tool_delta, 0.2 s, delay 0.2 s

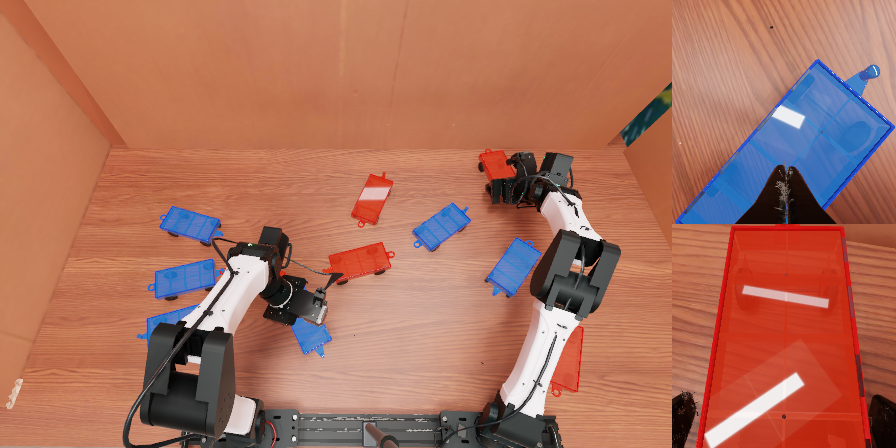R 469 855 592, -13 73 67, 98 0 18, 97. L -88 810 210, 40 90 -17, -37 -2 -93, 0. Camera 890, -2 88 48, 100 2 0

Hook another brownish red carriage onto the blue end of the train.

R500501500499500500462 L500500500500500500500
